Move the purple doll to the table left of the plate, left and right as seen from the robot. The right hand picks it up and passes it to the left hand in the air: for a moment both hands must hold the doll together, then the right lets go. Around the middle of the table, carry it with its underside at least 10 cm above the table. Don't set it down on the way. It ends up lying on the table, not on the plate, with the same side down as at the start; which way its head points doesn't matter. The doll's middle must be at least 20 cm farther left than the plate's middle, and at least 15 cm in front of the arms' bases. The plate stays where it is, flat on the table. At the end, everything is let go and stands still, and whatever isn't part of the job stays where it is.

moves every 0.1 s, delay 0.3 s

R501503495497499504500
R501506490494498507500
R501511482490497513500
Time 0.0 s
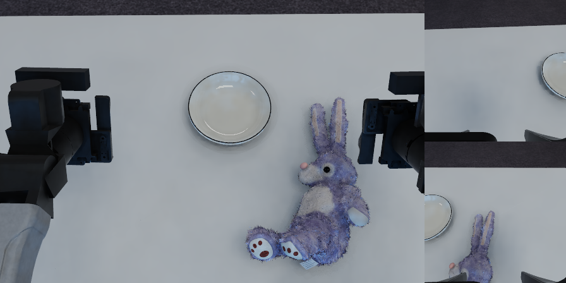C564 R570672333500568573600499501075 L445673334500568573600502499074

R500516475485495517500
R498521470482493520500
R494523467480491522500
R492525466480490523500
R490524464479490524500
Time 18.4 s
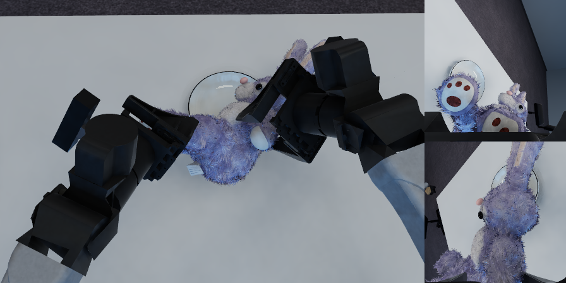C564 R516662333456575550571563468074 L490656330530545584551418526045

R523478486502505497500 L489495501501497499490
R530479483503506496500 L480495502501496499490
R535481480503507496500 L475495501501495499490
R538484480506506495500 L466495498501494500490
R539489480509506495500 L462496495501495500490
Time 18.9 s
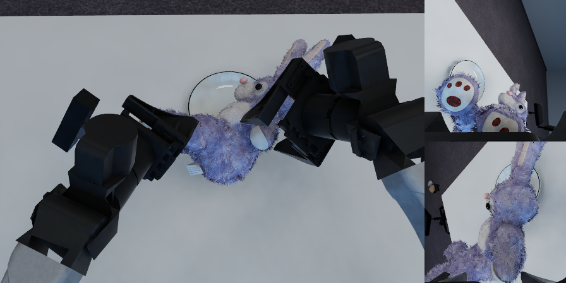C564 R518655328454573551571565471074 L489656330529545584551418527045

R541496481510506495500 L457497494500495500490
R537501486509505495500 L456500494500495501490
R531500494509505496500 L459501493499497501490
R526500499508504496500 L462502492499498501490
R518503504505504497500 L463503492499498500490
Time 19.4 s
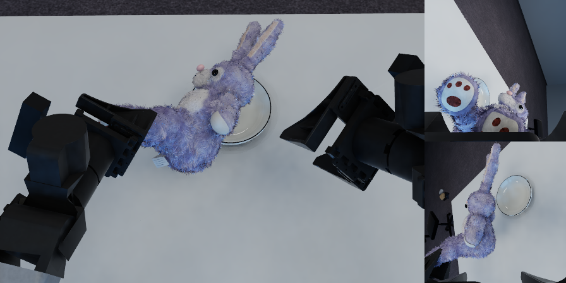C564 R531646317456565562570568479074 L472655332519544588546417531045

R513504508502504497500 L464503492499499500490
R508505511499505497500 L465504492499499500490
R508507512498506498500 L466508493499499500490
R508507512498506498500 L468513494499499500490
R508507512497506498500 L469517495499500500490
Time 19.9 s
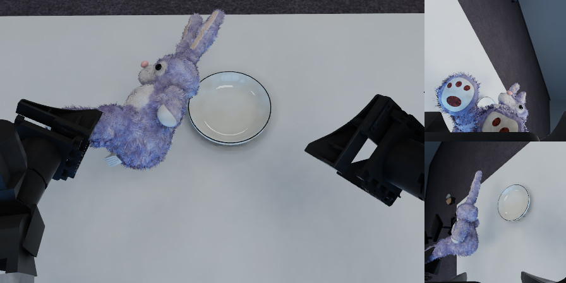C564 R537644313455558568571570487074 L452655332508544590543417536045

R509508512497507497500 L472522497500500500490
R509508512497507497500 L475525500502501500490
R509508512497507497500 L478527501503501501490
R509508512497507497500 L483531502503502501490
R509508512497507497500 L487531503504502502490
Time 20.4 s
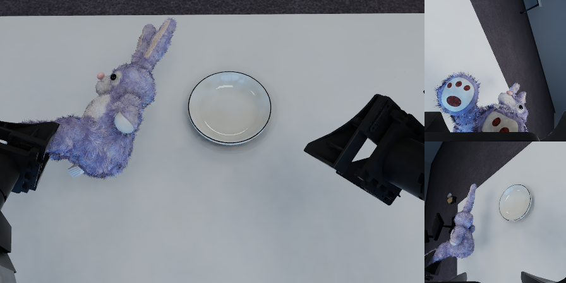C564 R537644313454558568571570488074 L437661330501546589539418542045

R509508512497507497500 L490532504504503502490
R509507511497507498500 L493531505505503502490
R508504508498506498500 L495526505505503502490
R506501504499505499500 L498520505505503502490
R504499502500503500500 L498513505506502502490
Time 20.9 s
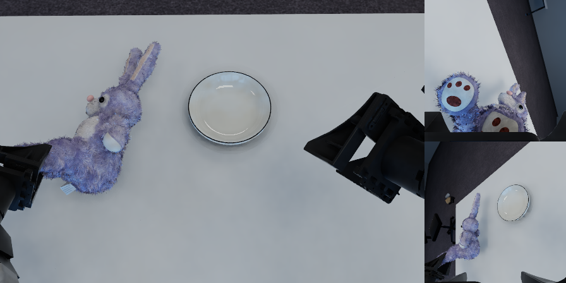C564 R537645314456559568571569486074 L428680329499548588537419545045

R503499502 L498509505506502502490
R503499502 L498504505505502502490
R502499501 L499503504504502501490
R502499501 L500502504503502501490
R502499501 L500505502503502501490
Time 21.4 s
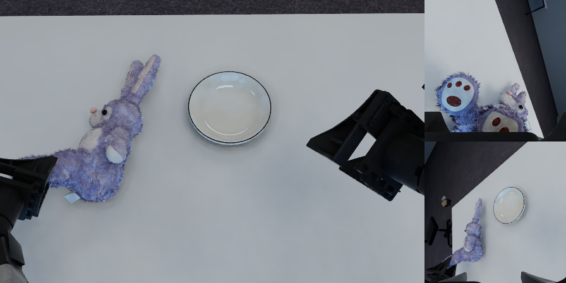C564 R538646315459560568572568484074 L427690329500547588538418544045

R501499501 L501507501
R501499501 L501509501
R502499501 L500511500
R502499501 L500511499
R501499501 L500510498
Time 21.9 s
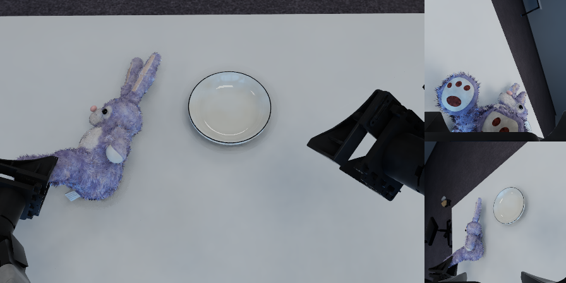C564 R538646315459560568572568484074 L427692330500544590539417540045

L500509498497499499490
R501499501 L500509498497499499490
R501499501 L500509498497499499490
R501499501 L499509498497499499490
R501499501 L499509498497499499490
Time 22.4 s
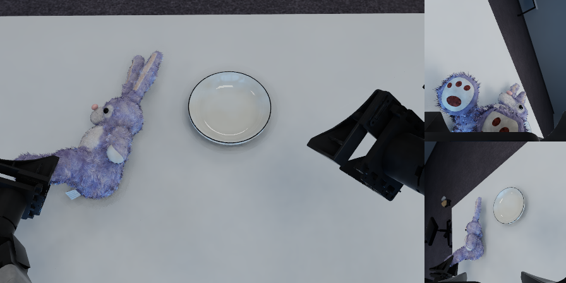C564 R539646315459560568572568484074 L427692331501541591540417538045

L499509497497499499490
L500509497497499499490
L500509497497499499490
L500509497497499499490
L500509497497499499490
L500509497497499498490
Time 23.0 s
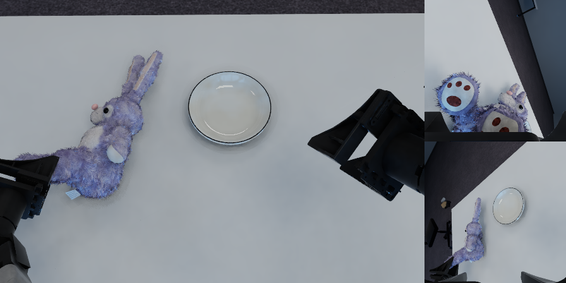C564 R539646316460561569571568482074 L427693331501541591541417538045

L500508497497499498490
L500508497496499499490
L500508497496499498490
L500508497496499499490
L500508497496499499490
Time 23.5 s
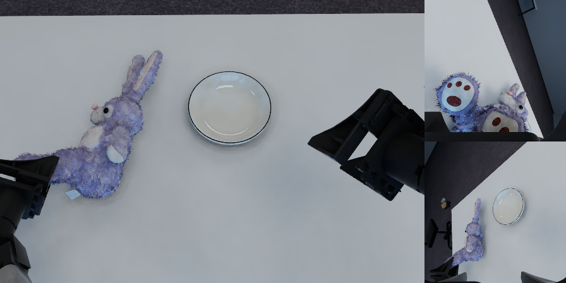C564 R539646316460560569571568482074 L427693331501541591541417537044

L500508497496499498490
L500508497496499498490
L500508497496499499490
L500508497496499499490
L500508497496499498490
L499508497496499499490
L500508497496499499490
L500508497496499499490
L500508497496499499530
L499508497496499498530
L499508497496499499529
L500508497497499499509
L500507497497499499500
L500507497497499499500
L500507497497499499500
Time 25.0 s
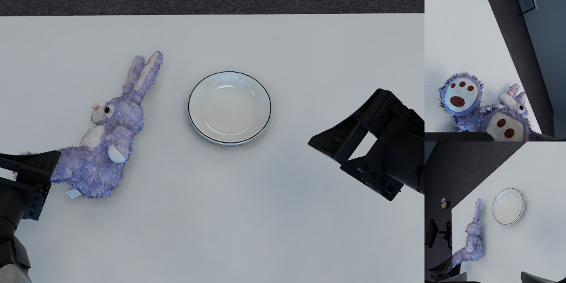C564 R539646316460560569571568482074 L427693331501541591540417538075

L500507497497499499500
L500501485497499499500
L500495472497499499500
L500483459
L505474452498502499500
L509466454497505497500
L512457459497506497500
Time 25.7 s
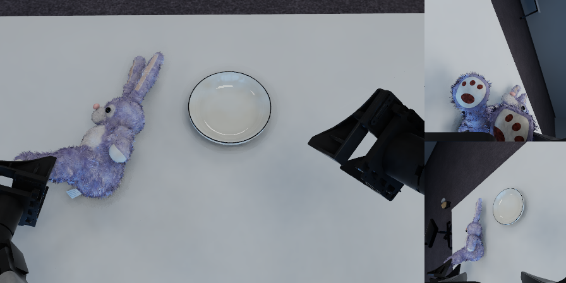C564 R539646316460560569571568482074 L425692326497542591539417540074

L514457467498507497500
L517464471498508496500
L518481480497507495500
L517493488497506495500
L515499494498505496500
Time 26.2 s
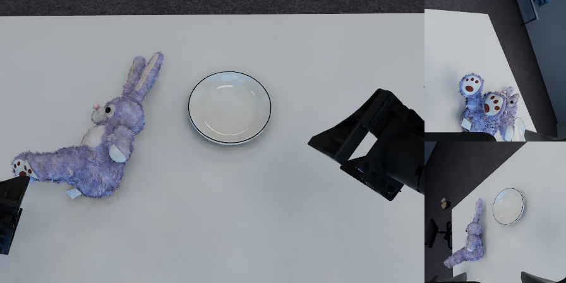C564 R539646316460560569571568482074 L422677313493541591540418540074

L511498497499504497500
L508495498500504499500
L507495499501504500500
L506494499501503500500
L506493500501503500500
